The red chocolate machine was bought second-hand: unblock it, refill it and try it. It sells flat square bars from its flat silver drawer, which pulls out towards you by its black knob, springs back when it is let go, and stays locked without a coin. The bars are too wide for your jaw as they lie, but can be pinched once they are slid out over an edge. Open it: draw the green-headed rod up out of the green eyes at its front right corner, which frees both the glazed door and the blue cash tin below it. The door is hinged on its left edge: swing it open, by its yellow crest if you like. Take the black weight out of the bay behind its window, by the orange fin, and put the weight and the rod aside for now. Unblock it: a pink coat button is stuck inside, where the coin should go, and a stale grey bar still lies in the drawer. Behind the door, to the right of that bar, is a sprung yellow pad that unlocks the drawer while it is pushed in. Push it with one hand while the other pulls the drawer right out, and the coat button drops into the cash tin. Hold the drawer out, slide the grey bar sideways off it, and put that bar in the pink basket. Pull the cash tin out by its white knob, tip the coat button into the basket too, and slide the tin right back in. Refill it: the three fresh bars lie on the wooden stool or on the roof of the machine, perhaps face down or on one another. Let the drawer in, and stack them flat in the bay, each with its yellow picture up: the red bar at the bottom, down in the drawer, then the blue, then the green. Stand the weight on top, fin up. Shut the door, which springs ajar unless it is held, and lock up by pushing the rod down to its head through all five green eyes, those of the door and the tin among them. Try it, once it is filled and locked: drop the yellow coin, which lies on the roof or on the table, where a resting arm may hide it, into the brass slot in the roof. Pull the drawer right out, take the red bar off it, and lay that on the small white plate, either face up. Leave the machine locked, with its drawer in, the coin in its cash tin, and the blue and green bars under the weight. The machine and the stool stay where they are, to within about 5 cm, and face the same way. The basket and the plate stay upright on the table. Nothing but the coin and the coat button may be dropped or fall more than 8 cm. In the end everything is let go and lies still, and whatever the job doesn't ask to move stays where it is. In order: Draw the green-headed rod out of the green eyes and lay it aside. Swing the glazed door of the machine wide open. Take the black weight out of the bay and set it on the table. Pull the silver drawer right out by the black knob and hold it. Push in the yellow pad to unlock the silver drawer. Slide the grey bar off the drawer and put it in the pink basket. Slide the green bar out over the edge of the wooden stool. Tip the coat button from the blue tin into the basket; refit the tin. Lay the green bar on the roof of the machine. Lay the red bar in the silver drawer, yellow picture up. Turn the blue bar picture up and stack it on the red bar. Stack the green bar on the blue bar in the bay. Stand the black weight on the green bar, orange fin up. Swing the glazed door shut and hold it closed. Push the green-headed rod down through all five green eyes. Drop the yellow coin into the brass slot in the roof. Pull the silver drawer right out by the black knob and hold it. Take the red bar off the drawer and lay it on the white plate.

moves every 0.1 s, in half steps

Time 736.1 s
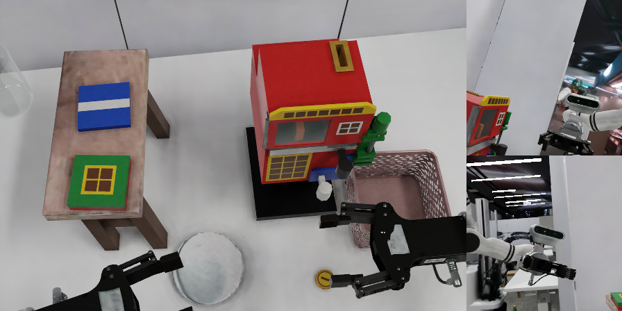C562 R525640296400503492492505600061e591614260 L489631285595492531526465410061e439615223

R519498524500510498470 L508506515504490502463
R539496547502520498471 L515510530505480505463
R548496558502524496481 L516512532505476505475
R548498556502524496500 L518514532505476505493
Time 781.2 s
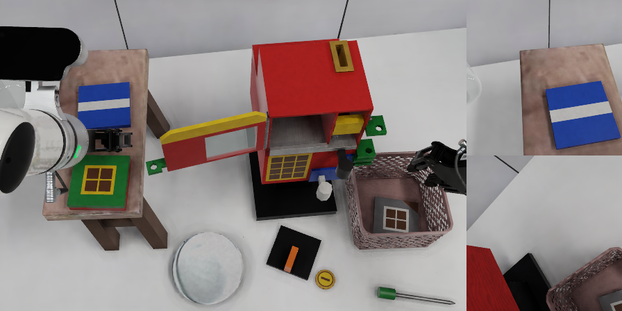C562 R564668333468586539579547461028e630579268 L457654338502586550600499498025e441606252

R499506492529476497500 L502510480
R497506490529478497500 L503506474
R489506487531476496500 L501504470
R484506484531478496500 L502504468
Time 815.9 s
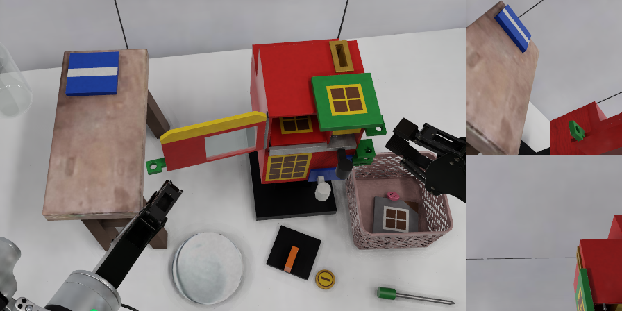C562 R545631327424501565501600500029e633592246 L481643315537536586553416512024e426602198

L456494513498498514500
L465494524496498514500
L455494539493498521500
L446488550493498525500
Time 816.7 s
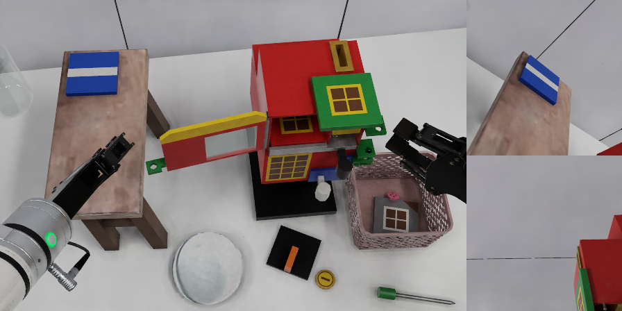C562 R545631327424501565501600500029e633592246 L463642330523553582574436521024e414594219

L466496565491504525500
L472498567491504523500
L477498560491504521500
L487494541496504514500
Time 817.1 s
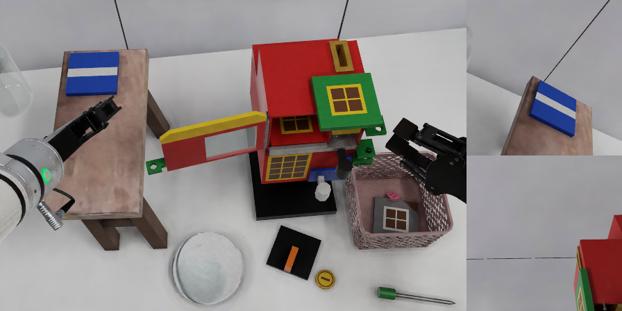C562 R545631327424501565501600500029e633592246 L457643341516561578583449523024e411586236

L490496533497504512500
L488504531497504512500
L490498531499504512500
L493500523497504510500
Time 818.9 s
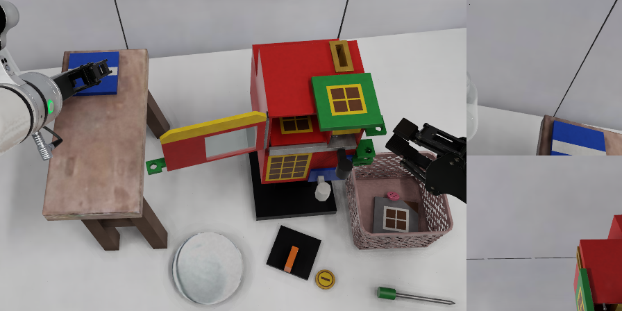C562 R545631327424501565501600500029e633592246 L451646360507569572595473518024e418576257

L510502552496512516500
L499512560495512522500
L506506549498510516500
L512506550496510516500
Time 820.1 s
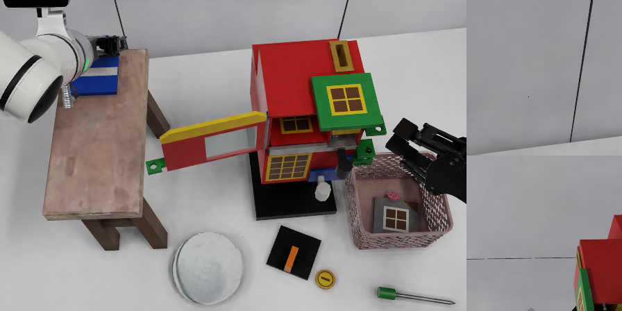C562 R545631327424501565501600500029e633592246 L451656380498571570600500503024e438577274

L499502456496500502500
L495502435492500503500
L491506441490500503500
L489506438490498503500
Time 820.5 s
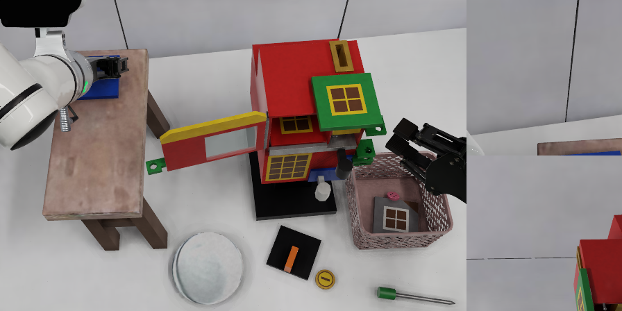C562 R545631327424501565501600500029e633592246 L452655371498573568600500502024e431575270

L494506429488498501500
L495506439490500501500
L493506439488498501500
L496506429488498501500e474476485
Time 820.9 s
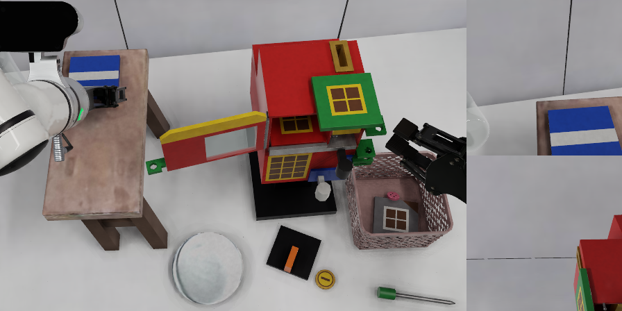C562 R545631327424501565501600500029e633592246 L453656356498579561600500503024e424572266

L497506439490498501500
L497500443490500503500
L502500434490500501500
L499502441492498499500
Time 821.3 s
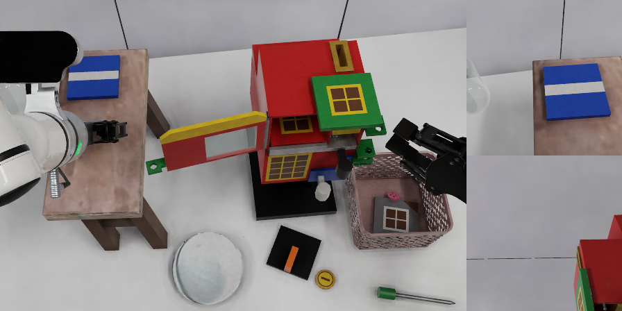C562 R545631327424501565501600500029e633592246 L454657344498583556600500503024e420568263

L495502443490498501500
L499500436490500501500
L502500446492500499500
L496500461
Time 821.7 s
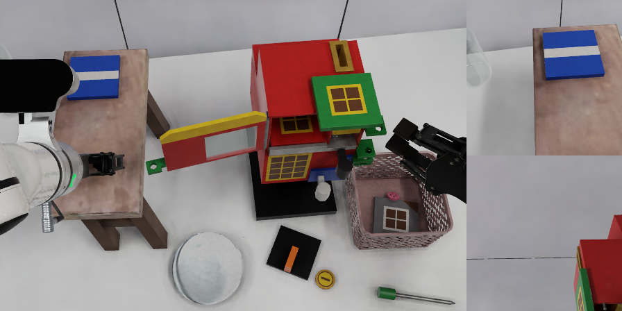C562 R545631327424501565501600500029e633592246 L454657332498586550600500503024e417566260

L498498470
L498494482
L496490496
L494476497504496496500
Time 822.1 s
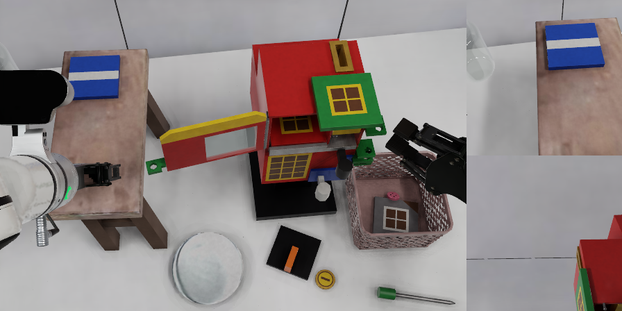C562 R545631327424501565501600500029e633592246 L453656328498587550600500504024e415565258

L493464491507494493500
L481476474514488485500
L474490461521482478500
L470504450521482474500
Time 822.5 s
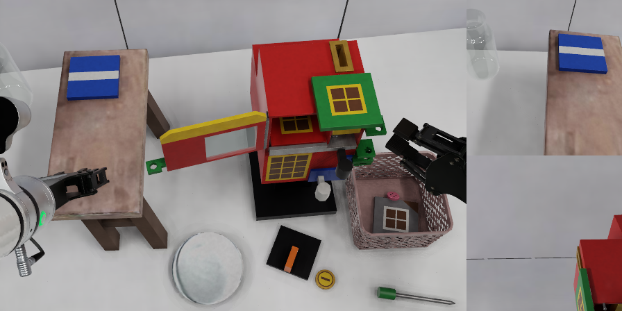C562 R545631327424501565501600500029e633592246 L451651323504580560598485513024e408566244

L471504452521482474500
L476508451519484472500
L479512455520486470500
L487514458518490468500
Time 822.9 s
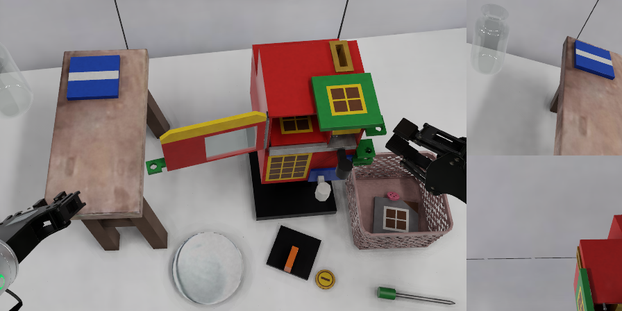C562 R545631327424501565501600500029e633592246 L446652314513568572591463519024e404574219

L489516460516490468500
L493510477508494481500
L500510482507496479500
L502506486511498471500
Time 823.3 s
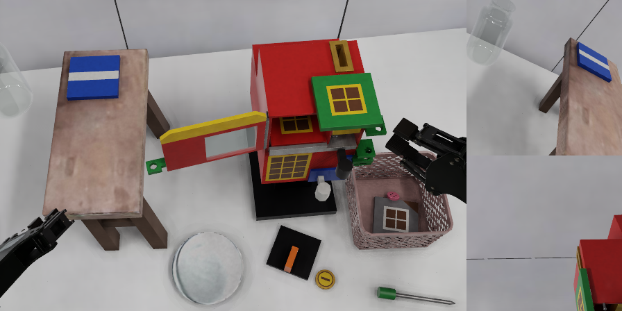C562 R545631327424501565501600500029e633592246 L445653311520560577584448518024e407578205

L498510484507496479500
L503504490507498475500
L505502495508500467500
L499506492505498478500
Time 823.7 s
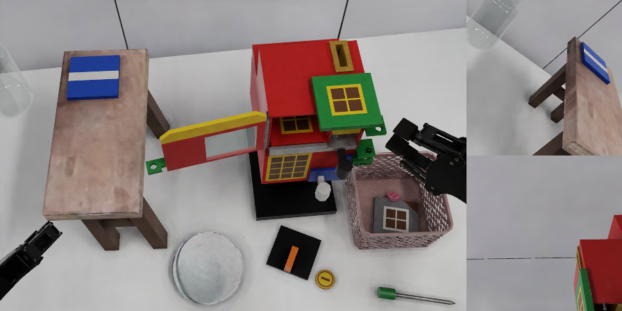C562 R545631327424501565501600500029e633592246 L444656307530551581570431517024e410581200

L509502495507500477500
L507504495508500467500
L505506495506500462500
L512496499507502460500
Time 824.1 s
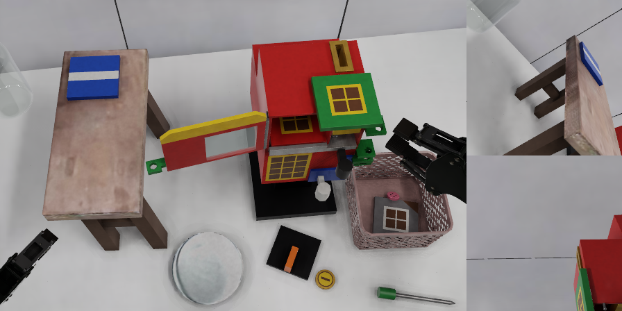C562 R545631327424501565501600500029e633592246 L444658306540540583553416515024e412586201

L510494499507500460500
L510494501507500460500
L512494501507500460500
L512492501509500461500
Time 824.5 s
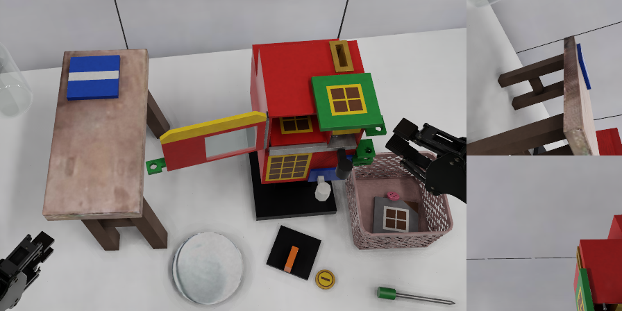C562 R545631327424501565501600500029e633592246 L444658305548524584527404512024e414592207

L512492501505502476500
L514494504503502492500
L505494505
hold
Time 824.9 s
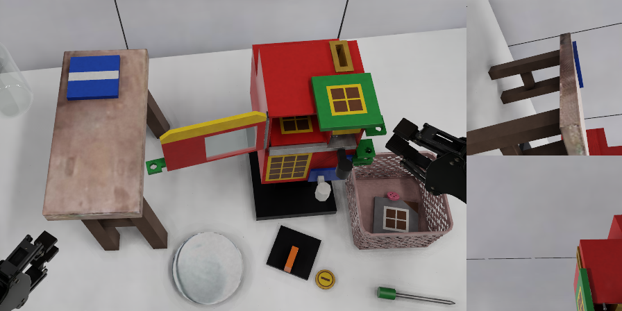C562 R545631327424501565501600500029e633592246 L446657305550520584520403511024e416596210

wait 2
L506484519498500516500
L510470535494500532500
L502468538491498539500
L494478538487496541500
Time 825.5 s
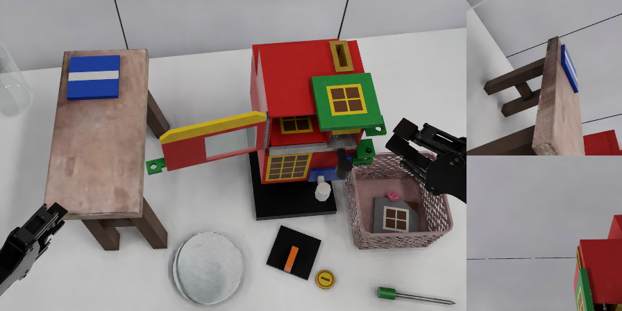C562 R545631327424501565501600500029e633592246 L449650313545532583540409513024e410586207

L497476540487496539500
L499476544489498541500
L500476550489498541500
L500474554489498539500
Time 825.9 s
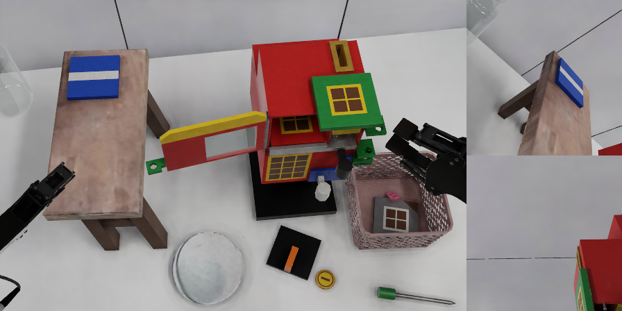C562 R545631327424501565501600500029e633592246 L450645322532550581563425521024e406578213

L499478560489498539500
L498480566487498539500
L500486570488500535500
L499490574488504531500
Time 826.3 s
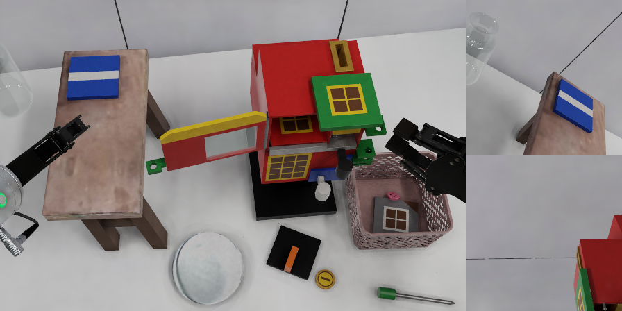C562 R545631327424501565501600500029e633592246 L450643335517563575580446528024e405570234

L499494558491502523500
L499496558493504521500
L499510562489506523500
L504506571490508521500
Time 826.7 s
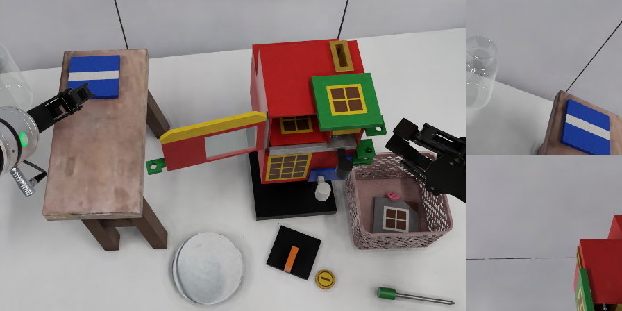C562 R545631327424501565501600500029e633592246 L448644348507571570589463528024e411563252

L512506572492512519500
L510512570492514519500
L513514564492512517500
L517514564492516519500
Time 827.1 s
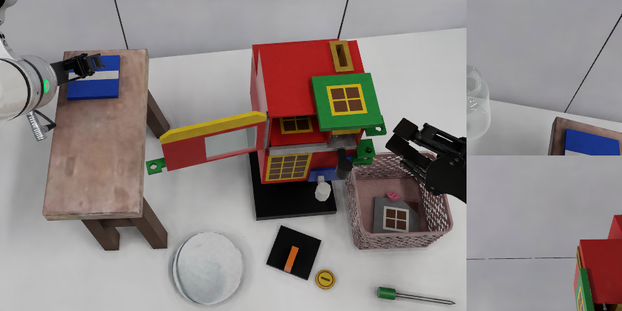C562 R545631327424501565501600500029e633592246 L447647361502575566595477523024e421560266

L517518564491520521500
L519510546496512514500e548522534
L522512537497512512500
L510518537496514516500
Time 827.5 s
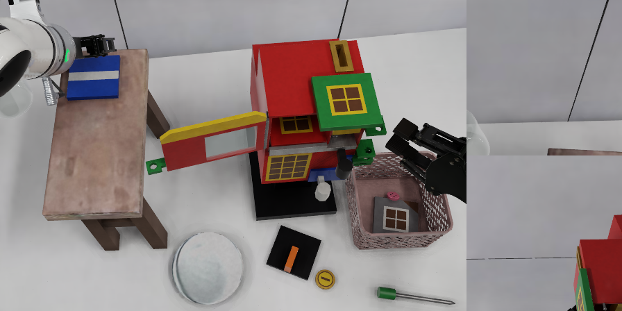C562 R545631327424501565501600500029e633592246 L449649373498578563599494510024e434564275

L512516536497510512500
L516512522497508508500
L511516513
L505518511
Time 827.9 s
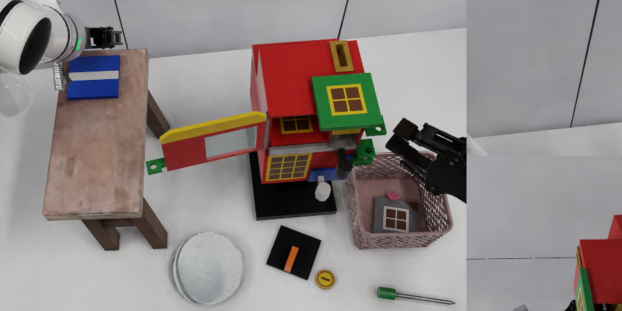C562 R545631327424501565501600500029e633592246 L450652377497578562600499506024e441568278

L505518507
L505514507500502500500
L503512506
L504508504
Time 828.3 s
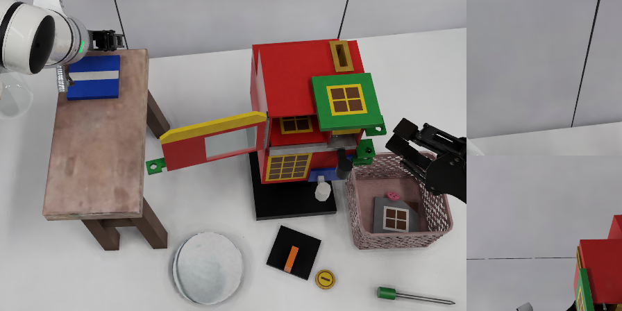C562 R545631327424501565501600500029e633592246 L450655379497579562600500505024e445571279

L506508503
L504510500
L502512500
L500508500
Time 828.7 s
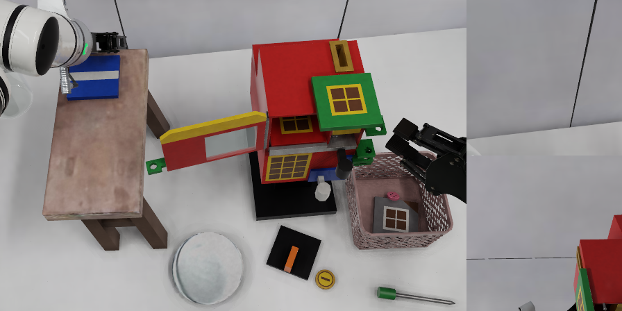C562 R545631327424501565501600500029e633592246 L451656379497579562600500505024e447573279

L500504498
hold
hold
L496502500
